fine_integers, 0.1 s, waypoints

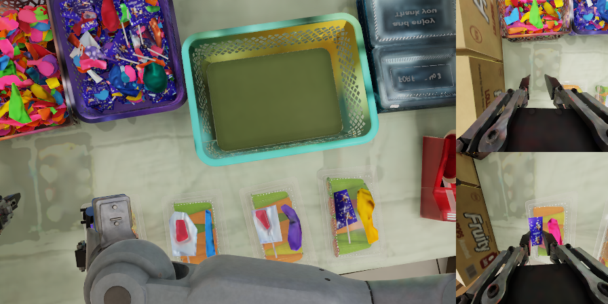R 448 225 62, 9 38 -92, -4 -92 -39, 25. L 548 342 122, 30 -6 -95, -5 -100 5, 29. Camera 506 -12 783, 7 -1 -100, -19 -98 0
44784,22516,6212,-27405,850,-1130,2502,54822,34174,12234,30477,-603,4779,2939

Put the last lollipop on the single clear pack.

44757,22483,6210,-27473,748,-1127,0,54759,34082,12193,30452,-571,4790,2914
